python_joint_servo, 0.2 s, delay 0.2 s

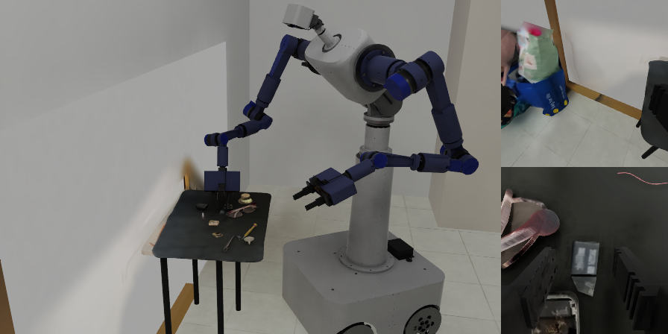R joints -25 76 55 -81 36 72 -39, 473 -139 33, 14 35 -93, 93 -38 0, 34. L joints 73 92 -78 -124 24 29 -16, 379 429 279, 93 -1 -36, -2 -100 -3, 82. Camera 1007 1675 898, -32 -88 -34, -94 34 0
right.servo_j([-0.434, 1.321, 0.956, -1.406, 0.635, 1.249, -0.687])
right.gripper.move(0.034)
left.servo_j([1.268, 1.598, -1.367, -2.169, 0.418, 0.502, -0.280])
left.gripper.move(0.082)

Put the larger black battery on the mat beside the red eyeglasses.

right.servo_j([-0.436, 1.328, 0.951, -1.384, 0.633, 1.232, -0.703])
right.gripper.move(0.033)
